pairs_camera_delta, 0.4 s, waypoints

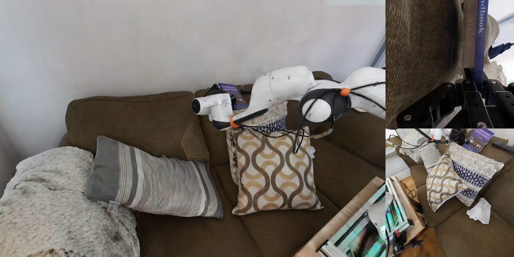R 243 -147 1112, 68 -13 72, 55 -57 -61, 12. Camera 871, 5 -82 -57

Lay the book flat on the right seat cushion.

position x=+21 y=-77 z=-57 rotation rx=-0.3 ry=+1.4 rz=+0.5 grip=-12
